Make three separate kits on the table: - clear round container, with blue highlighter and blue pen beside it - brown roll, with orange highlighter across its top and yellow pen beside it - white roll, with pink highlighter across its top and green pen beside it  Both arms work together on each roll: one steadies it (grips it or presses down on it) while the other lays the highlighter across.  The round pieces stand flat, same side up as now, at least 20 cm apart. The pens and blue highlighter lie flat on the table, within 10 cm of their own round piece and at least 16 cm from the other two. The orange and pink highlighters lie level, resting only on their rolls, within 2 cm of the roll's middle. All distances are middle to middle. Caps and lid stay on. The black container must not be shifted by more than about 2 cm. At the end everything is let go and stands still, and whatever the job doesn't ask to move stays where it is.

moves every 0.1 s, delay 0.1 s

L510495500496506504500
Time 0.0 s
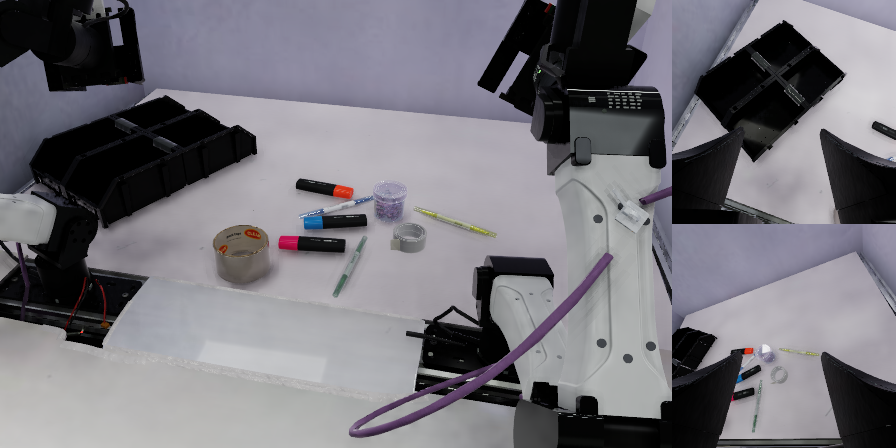C535 R558563415521512597590537476083 L414584463494541591599489512082

L520489501493512508500
L539485503486522515500
L554481506482530519500
L565487504478535524490
L570496501476538526490
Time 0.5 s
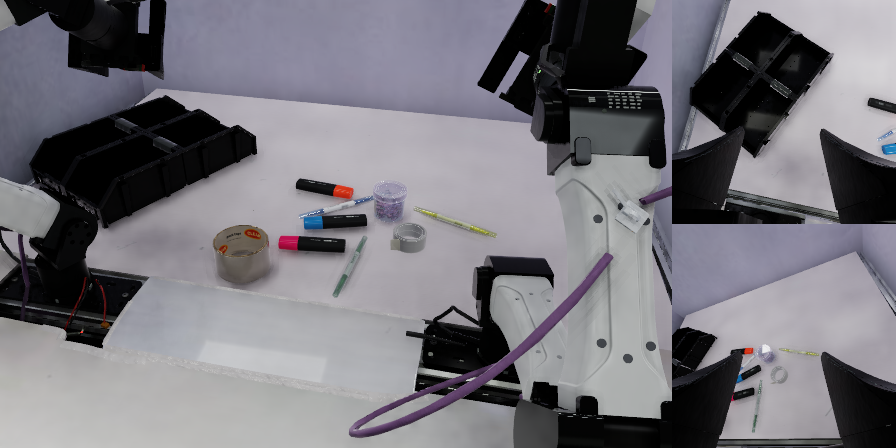C535 R558563415521512597590537476083 L428579466507556582599506488081

L572505494476540527484
L572509489476540527489
L572516483476541527484
L572516478477542526489
L569525471477541525490
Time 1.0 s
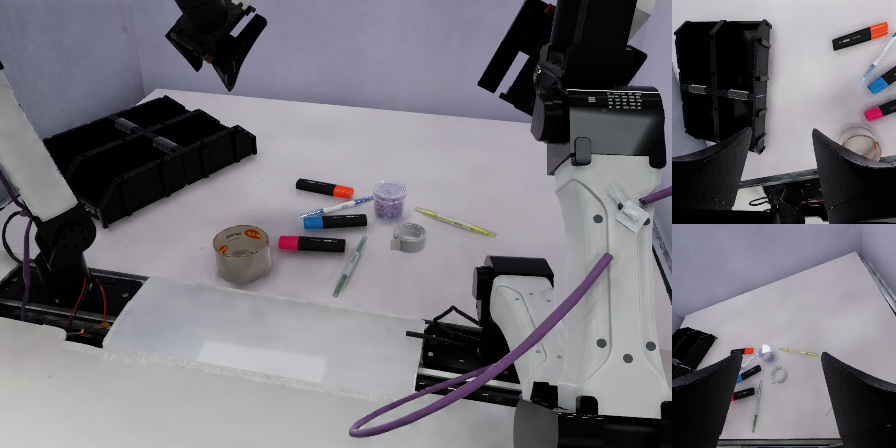C535 R558563415521512597590537476083 L460584466516583554573526438060

L566531465476541525495
L559538458476540525500
L554541454476538524500
L545547451477535523500
L538551450478533521500
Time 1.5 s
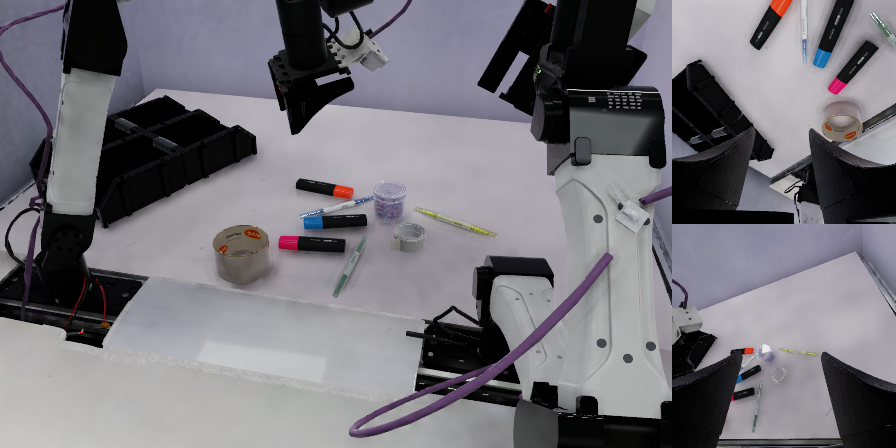C535 R558563415521512597590537476083 L487601454505597522527520406058

L528561454481528519500
L522568459483524516500
L513564469487517511500
L507558478490512506500
L504537488494507501500
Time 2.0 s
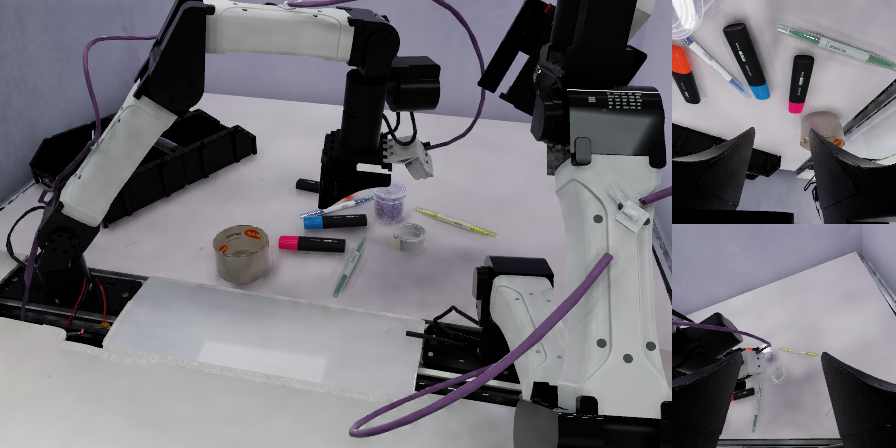C535 R558563415521512597590537476083 L495627441487599505496504400058

L506519494496504497500
L506511499497501496500
L501513501497500499500
L498511500497499500500
L498506499
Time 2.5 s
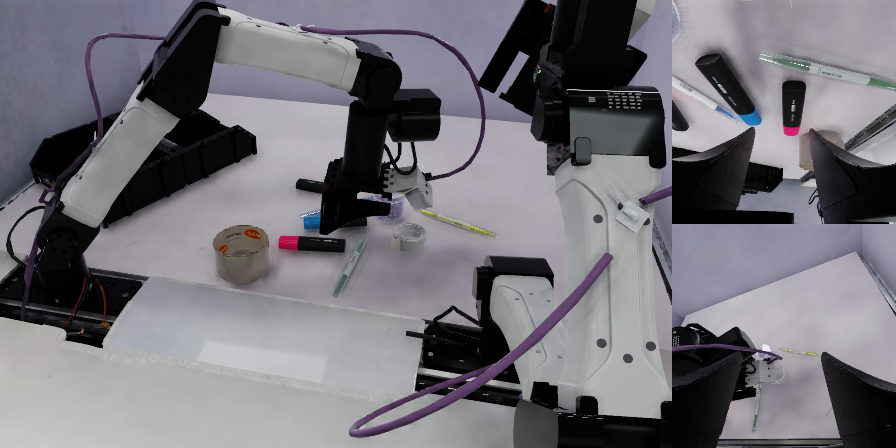C535 R558563415521512597590537476083 L496633440488599503494503400058

L498504499
L498502499
L497502499497500501500
L496502498497500501500
L496502498497500501500
L496502498497500501500
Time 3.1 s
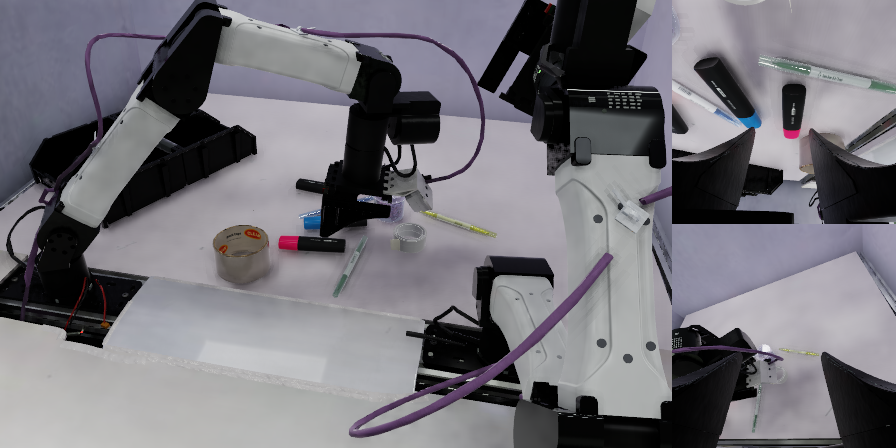C535 R558563415521512597590537476083 L496634441489599503494503400058

L497500498497500501500
L497500498497500501500
L497500499
L498500499
L498500500
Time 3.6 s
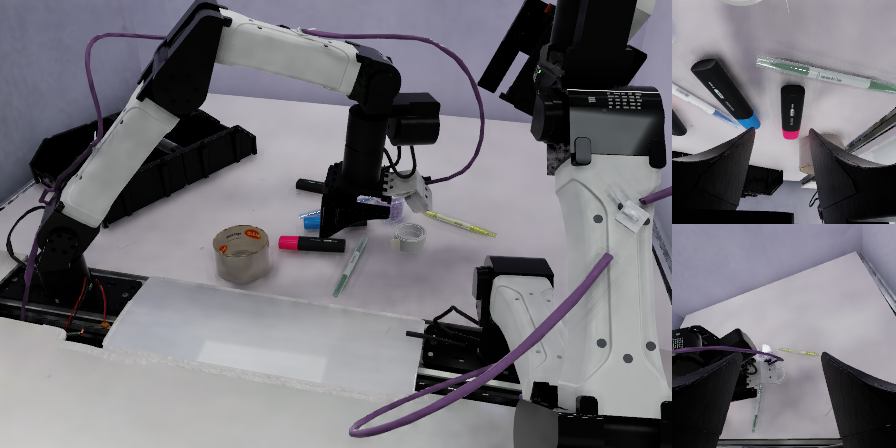C535 R558563415521512597590537476083 L496635440489599502493502400058

L498500499
L498500500
L498500499
hold
L498500499
L498500499
L501507495
L504513490
L506519488
L506523487
L504522488
L504519490
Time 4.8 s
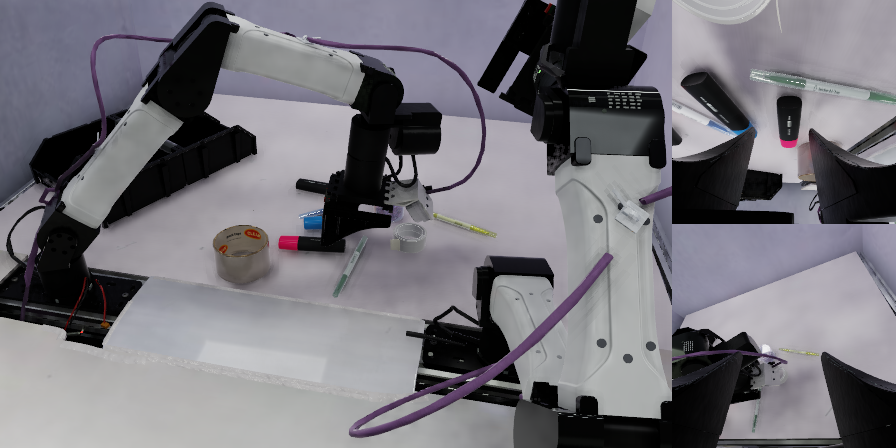C535 R558564415521512597590537476083 L497640439488599501493500400058

L503515493
L503512495
L502512495
L501512495
L500510495500499501460
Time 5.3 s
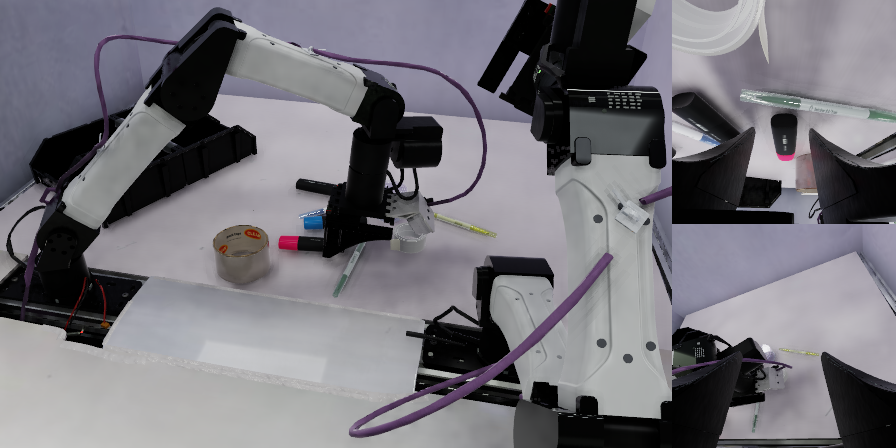C535 R558564415521512597590537476083 L498643438488599501493500400058

L500509495500499501460
L500507496500499501460
L500507497501499501474
L500507497501499501474
L500507497501499501474
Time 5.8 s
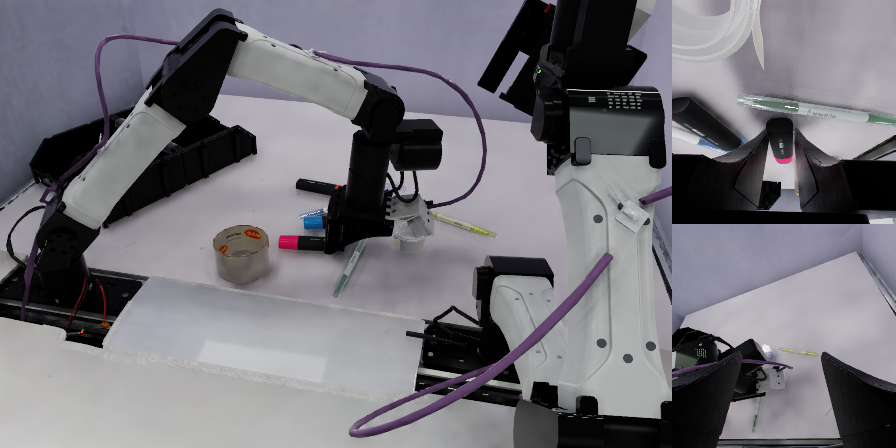C535 R558564415521512597590537476083 L498644438488599501493500400026

L501488497501499499490
L503469498501499498490
R500506511496500502500 L494452498501485495490
R500513522493500504500 L486436498501472492490
R497527540486501505500 L479429500503457486490
R493537553482501506500 L475426502505448481490
R484544559481502504500 L470435504508442479490
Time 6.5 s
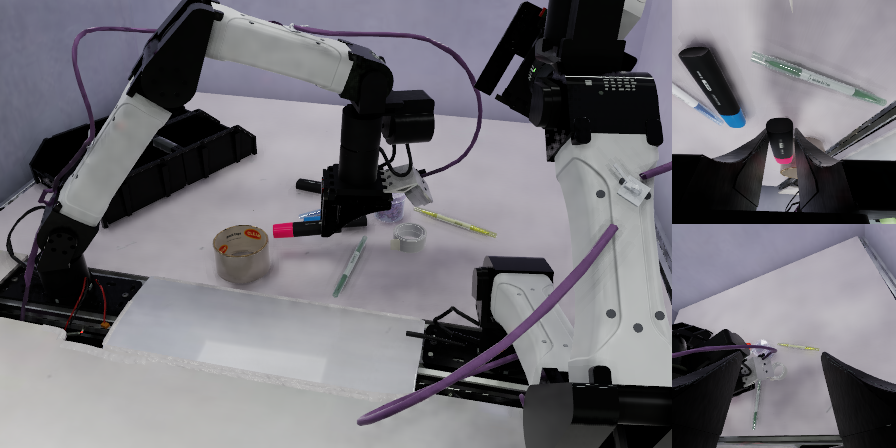C535 R554571423513527596590537478083 L493629437496600501521502402026

R489548557482510501500 L471446504510440479490
R484550549486512497500 L470456504512440480490
R473550543489509494500 L469460505514439481490
R468552533493508489500 L461461504516440484490
R468552527496509486500 L454460502517441487490
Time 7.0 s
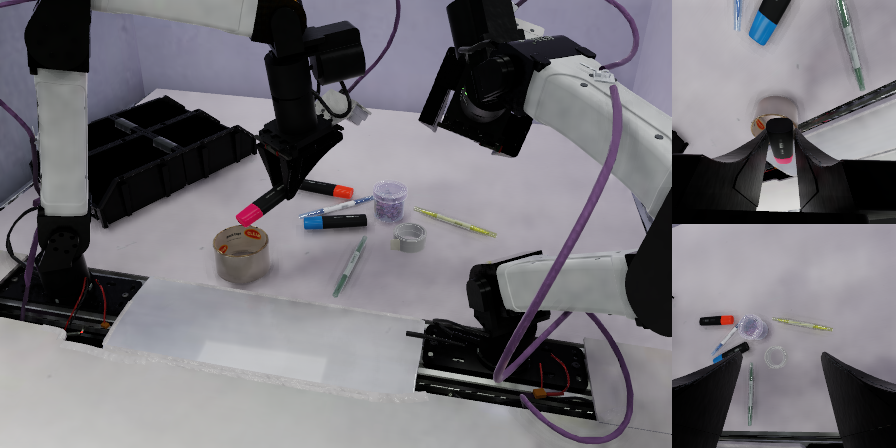C535 R543597441518554582592520467083 L478614434510598516578502437026

R471555518501508484500 L457464505515453490490
R473556512505507483500 L458470508511464494490
R484549507509507487500 L469481508508477498490
R491538506512506492500 L477489507505486501490
R500519508513507497500 L489498505503493502490
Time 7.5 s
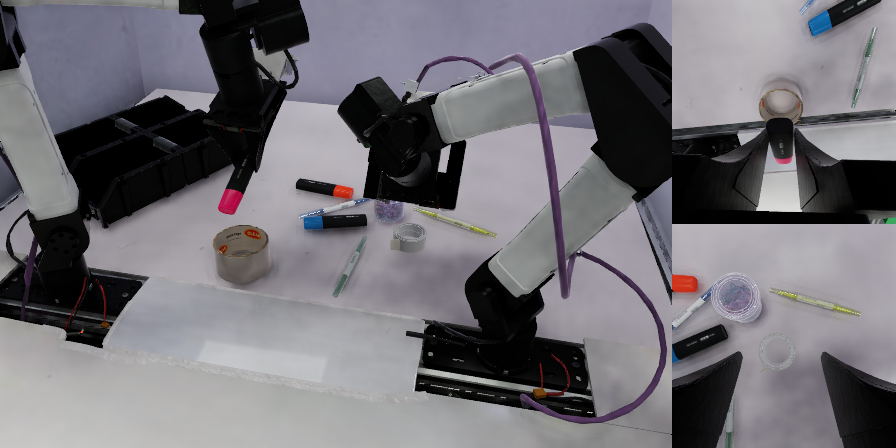C535 R531626442530556577594494468083 L467604434510595530596499472026

R502507509512506500500 L498503504501497502490
R502498508511505501500 L499502504
R503496506509504500500 L500501504
R505497503506504499500 L499500504
R505497502505503498500 L499498504
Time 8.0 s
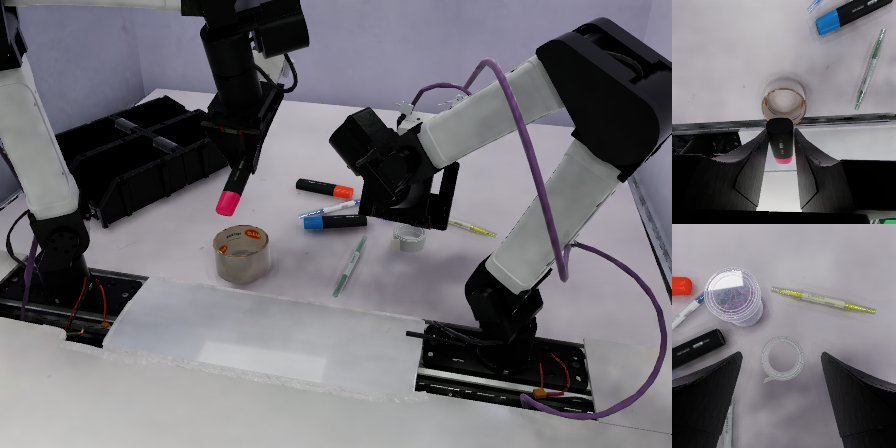C535 R530629444531551580594499465083 L467605434508595529596500473026

R506496501504503497500 L499498504
R506496501504503497500 L499498504
R507496500503503497500 L499498504
R507496500503503497500 L499498504
R507497500503503497500 L499498504
R507497500503503497500 L499498504
R507497500503503497500 L499498504
R507497500503503496500 L499498503
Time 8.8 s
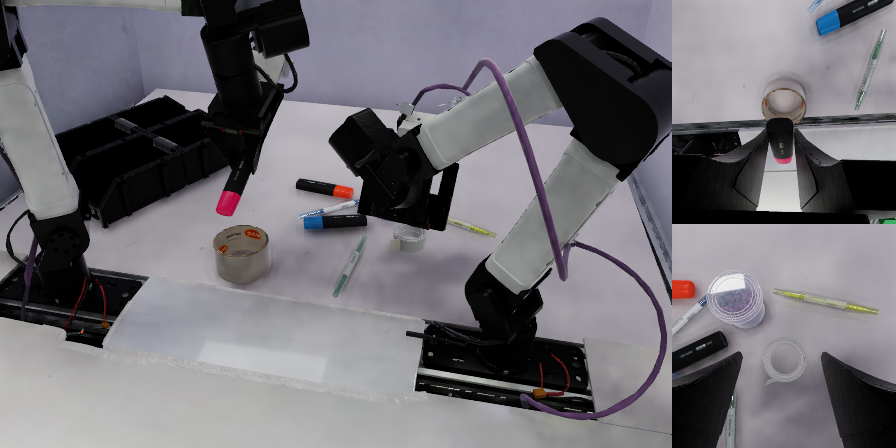C535 R530629444531551581593500464083 L467605434508595529596500474026

R507497500503503496500 L499498503
R506497500502502497500 L499498502
R505497499502502497500 L500498501
R505497499502501498500
R505497499502501498500
R505498499
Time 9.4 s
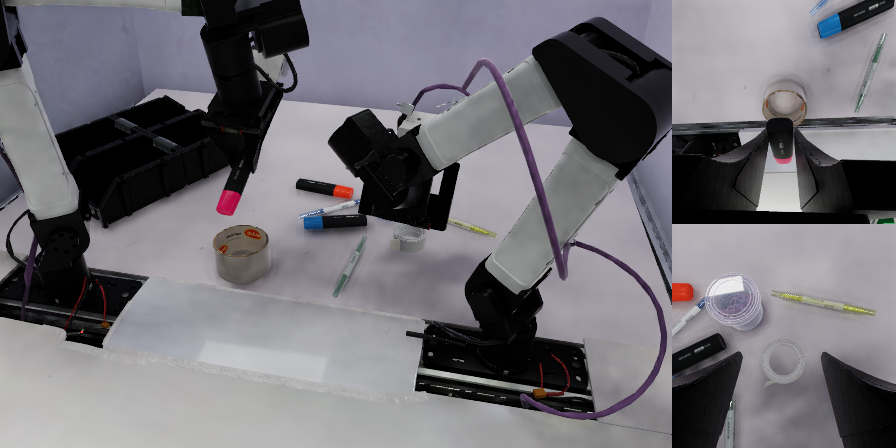C535 R530629444532549581593499463083 L467605435507595530597500475026

R504496500
R503496500
R503496500
R503496500
R503496500
R502503501
R501511501
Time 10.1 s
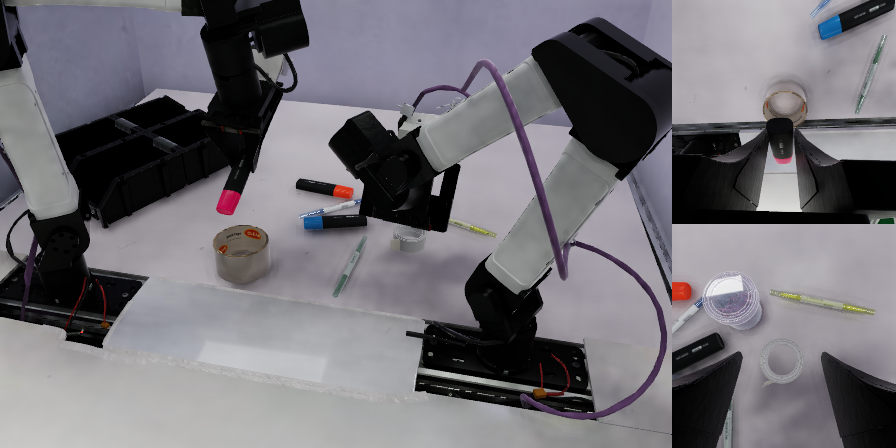C535 R531629444532549581593499463083 L467605435507595531597501475026

R502518501501501498500
R503522501
R502517502
R500512503
R499508504
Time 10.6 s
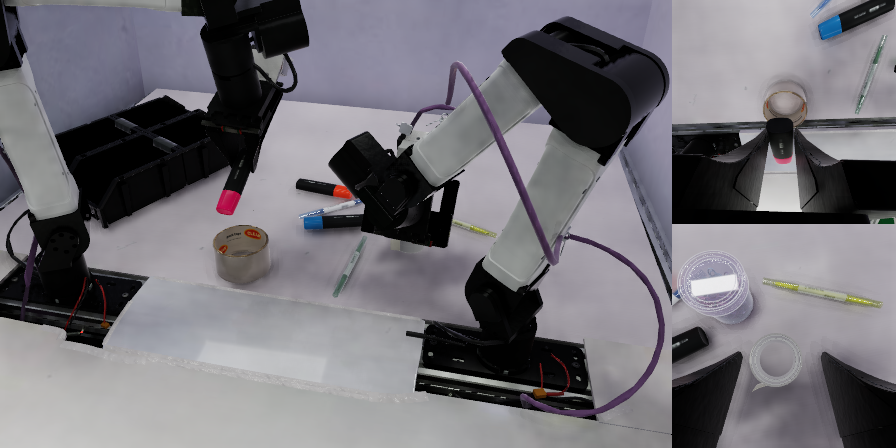C535 R532637444534549581593497463083 L467605435507595531597501475026

R499507504
R501506502
R501505502
R501504501500501499460
R502503501500501499460
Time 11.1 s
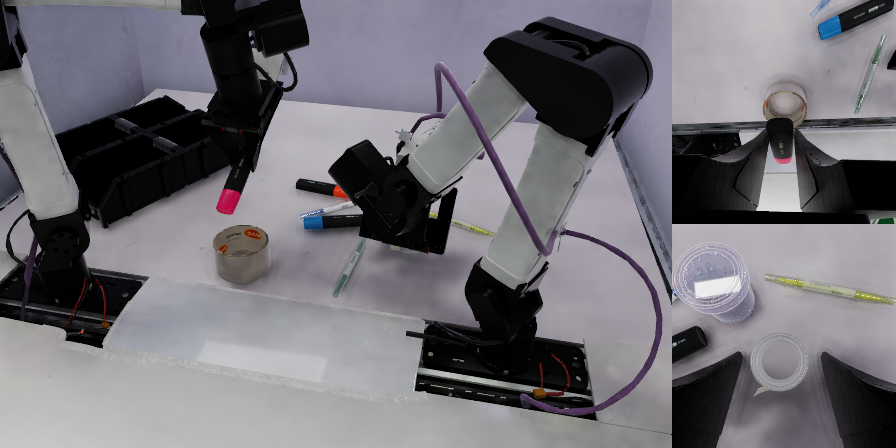C535 R531639444533548581593499463071 L467605435507595531597501475026

R502502501500501499460
R502501501500501499460
R502501501500501499460
R502501500500501499460
R500487502501501500490
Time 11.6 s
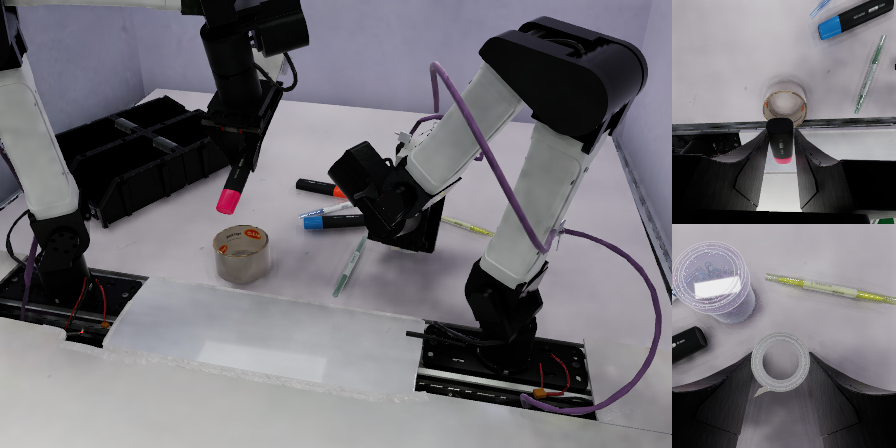C535 R531640444533548581593499463054 L467605435507595531597501475026

R497473504502501501490
R479459495501490501490
R460447488500480503490
R443460475499466501490 L504510506499499500490
R438480464497458497490 L509519512498497500490
R435500459497452493490 L515526518490483501490
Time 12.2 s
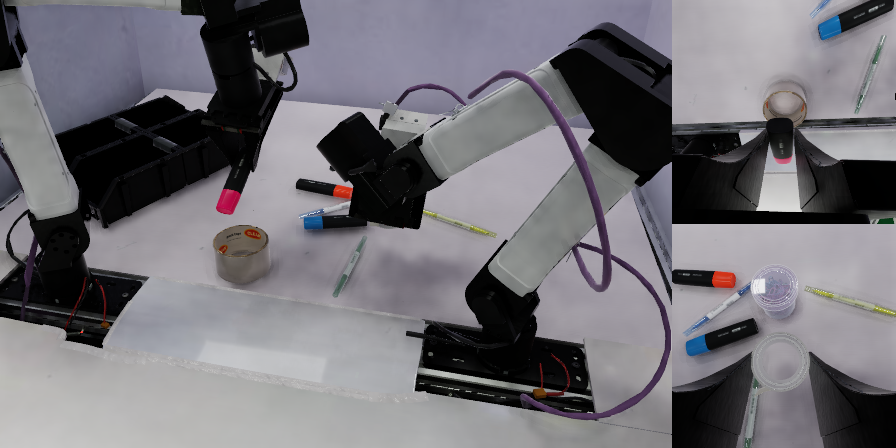C535 R516624439508545589599506488054 L467605436507595531597500476026

R433508459497450493490 L520532520483470501490
R436518465498454494490 L523536517475460500490
R437523470498459496490 L524534511472455497490
R452525479499470497490 L523539501470453493490
R466522486500479499490 L525546494469452491490
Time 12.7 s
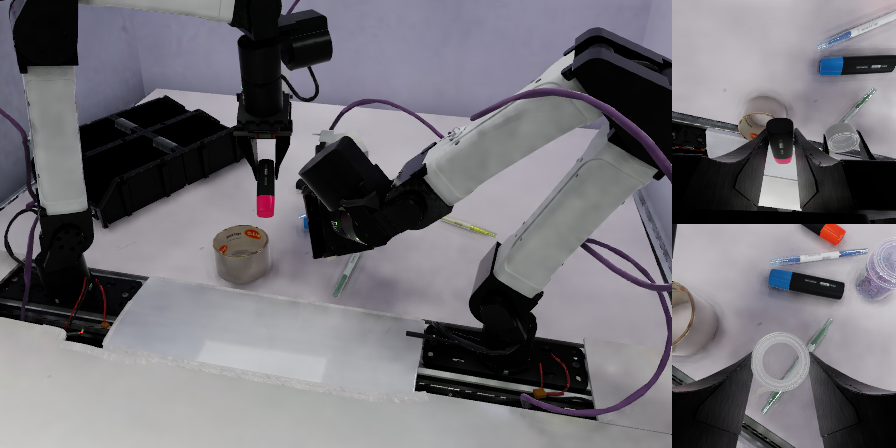C535 R497632426472550582594497535054 L474616445497599514599501515026

R477510494501488504490 L531547472476466492490
R482503498501492506490 L537547454483479495490
R487500501501496506490 L534537451489490496490
R491499502501499505490 L529526456492495497490
R493499502501500504490 L516519472494495498490
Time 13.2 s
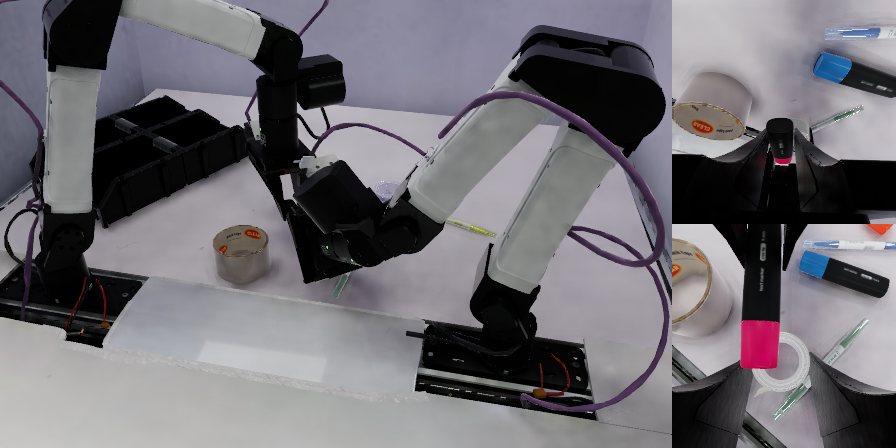C535 R492637424463549579590497544054 L485629434502600495590500544026

R494499501 L508516482495495500490
R496498501 L502516484495496501490
R496498501 L500516484495498502490
R497498501 L497516488495499502490
R497498500 L495514493495500502490
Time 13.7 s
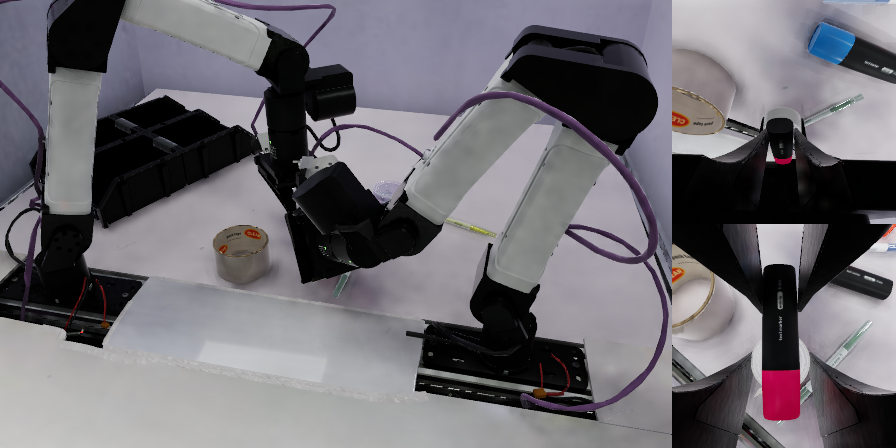C535 R492638424463549579590497544054 L489630432505600495588498548026

R497499500 L494514494495500502490
R497499500 L493513493495500502490
R497499500 L493513492494501502490
R497499500 L493513492494501503490
R497499500 L494512492495501502490
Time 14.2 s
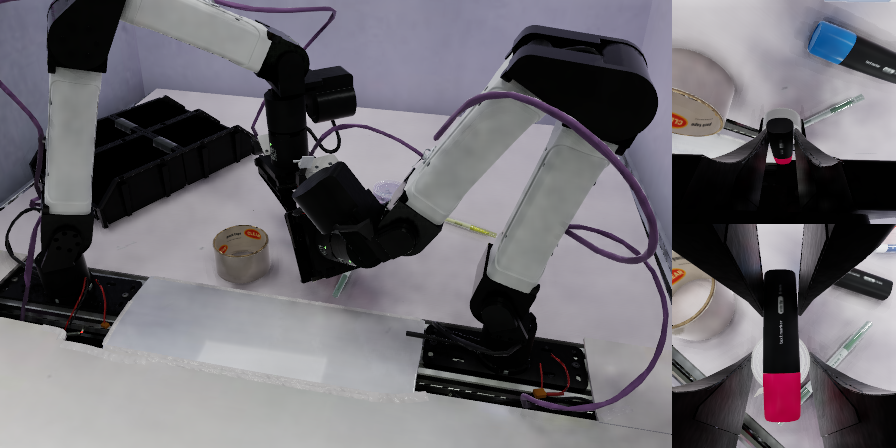C535 R492637424463548579590497544054 L489631432505600495588498548026

R498499500 L494512493495501502490
L494512493495501502490
L494512493495501502490
L494512493495501502490
L494512492495501502490
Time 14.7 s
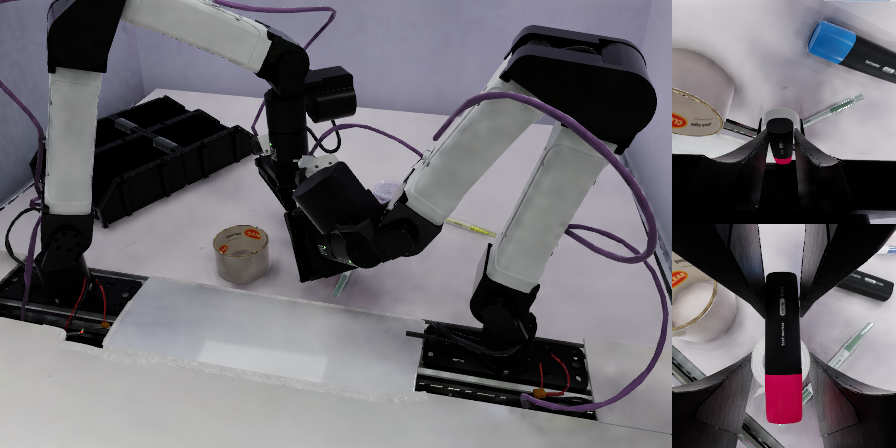C535 R491637425462548579590498544054 L489631431505600495588498548026

L494511493495501502490
L497507495496501502490
L499504497
L499503498
L499502498
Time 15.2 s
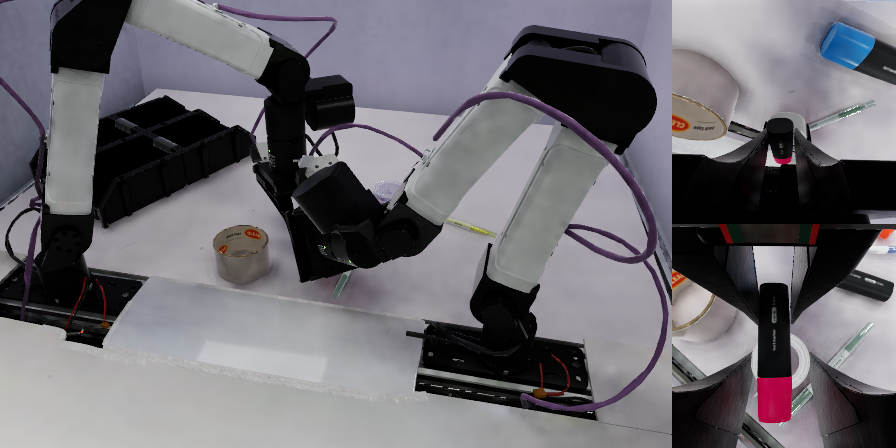C535 R491637425462548579590498544054 L487633430503600492588501548026

hold
hold
hold
hold
hold
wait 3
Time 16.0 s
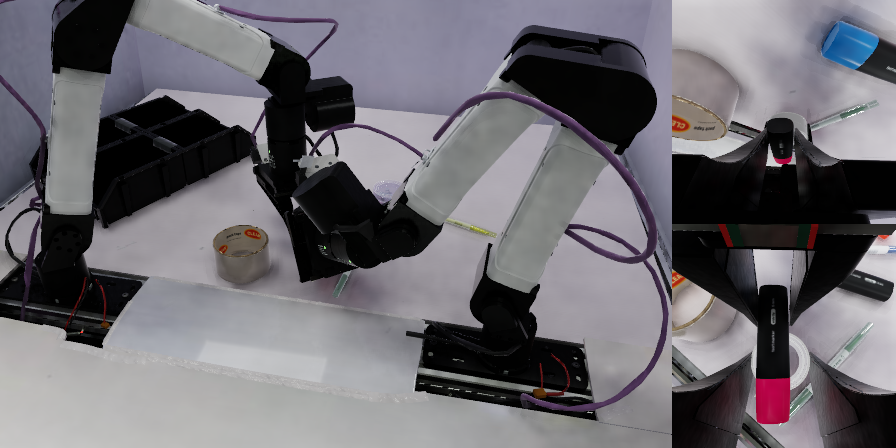C535 R491637425462548579590498544054 L487634430503600491588502548026

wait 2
L502504499
L504508498
L505512498
L504513498
R499503500 L503512498
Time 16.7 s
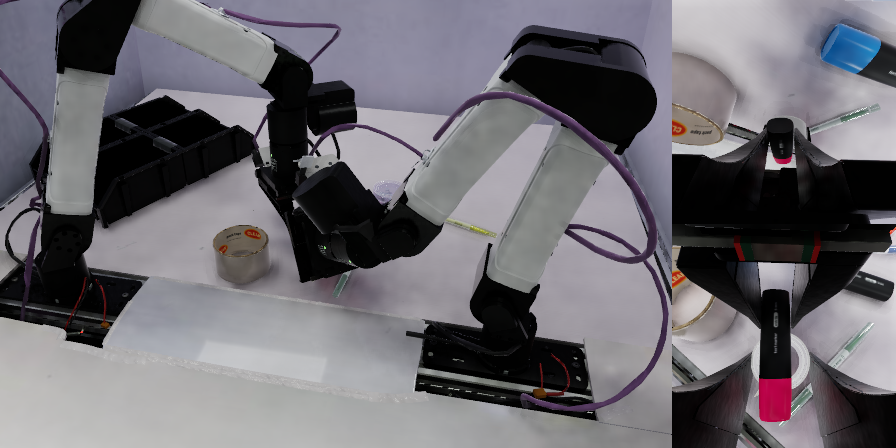C535 R492638424462548579590498544054 L488636430503599489588502547026

R498505501 L501512499
R497505502 L500510499501499501535
R497505502 L499508499502499501535
R497503502 L499505500502499501532
R498502501 L499503500502499501506
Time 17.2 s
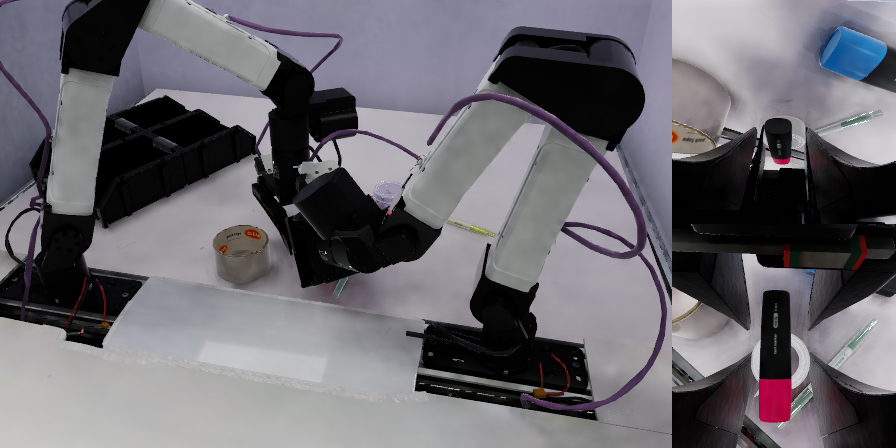C535 R491640424462548579590498544054 L489638429504599489588502547057

R499502501 L499486504502499499500
L499470508503499498500
R500502501 L494447515511504501500
R501503500 L490425522519508503500
R501503500 L481416530531515507479
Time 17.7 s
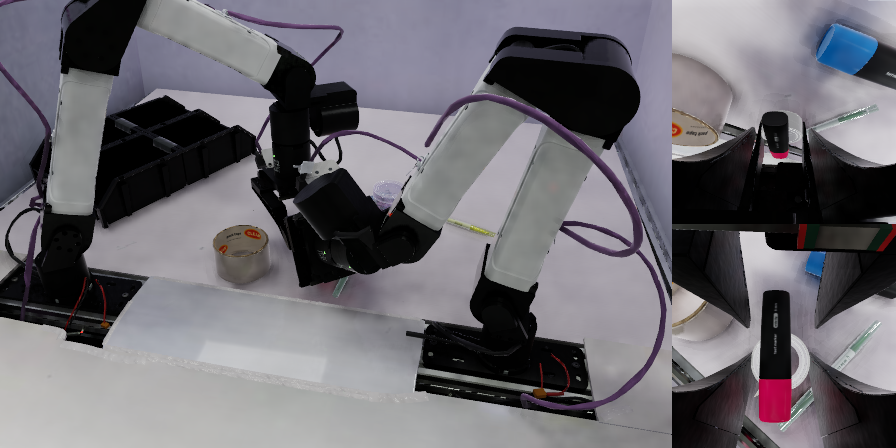C535 R491639424461547579590499544054 L490630432504600493589500546057

R501503500 L468419533540520512479
R501503500500500499520 L454443536546522517479
R501503500500500499520 L447464541549523518493
R501503500500500499519 L442477540552522515494
R501503500 L441482537553522511500
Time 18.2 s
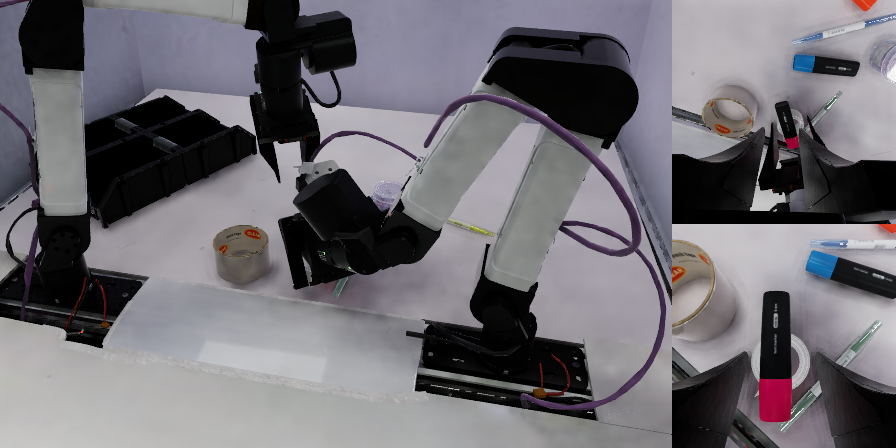C535 R491639424461547579590499544072 L477613443495593537598497520036

R500490497500500500500 L453479517555522502500
R499478495501500501500 L466474501557522494500
R503464487 L474476485555521491500
R507455483501501502500 L478479479552519489500
R512453492498499498500 L484489484544513489500
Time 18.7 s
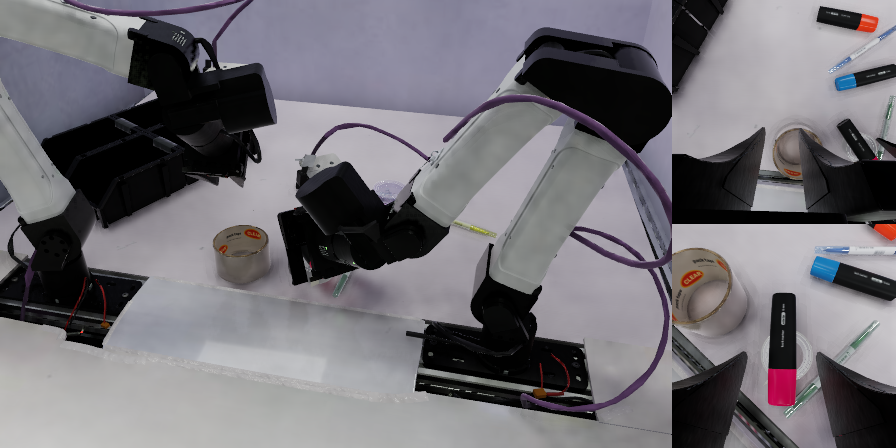C535 R489631420456545578588504548072 L459613436516559579598499481035

R519458503495497492500 L488497489538509490500
R517480528490493483495 L493506497528504488500
R512499543486488477495 L499514500520502486500
R502512556482479473490 L502509503513501486500
R493515558478471472493 L506503503509501486500
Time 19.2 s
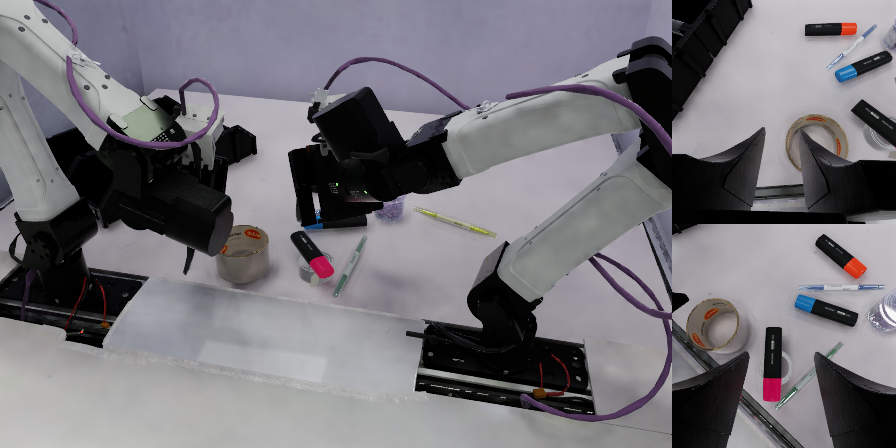C535 R493618431459551575589503546067 L454621431525536590596504471035

R485508556478465475490 L506500503506500489500
R483499553480463478494 L503501504504500493500
R485497547482464479495 L502499504504501496500
R491502541483466477500 L503496503504501496500
R498506535484470477500 L504494502504502496500
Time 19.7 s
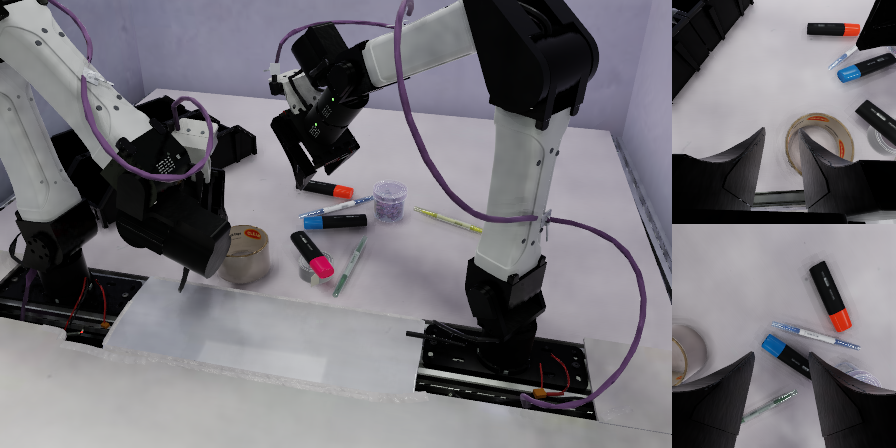C535 R487621461461580546569491572056 L455624432525534591596499473035

R503507532485473477500 L503493503504502497500
R509505532487477477500 L503493503505502497500
R513505534489480476500 L502493503505501498500
R515508528490483478500 L501493504505501498500
R516511524491485480500 L501492504505501498500
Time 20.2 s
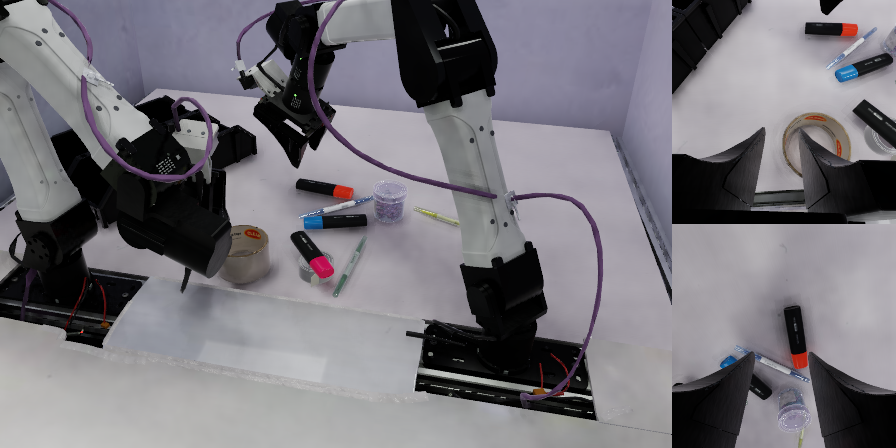C535 R482623480472591530546485588056 L455625432526534591596498473035

R518517514491488483500 L501492504505501498500
R517521509492490485500 L501492503505502498500
R517523501493493489500 L501492503505502498500
R515522498494496492500 L501492504505501498500
R510516494496498495500 L501492504505501498500
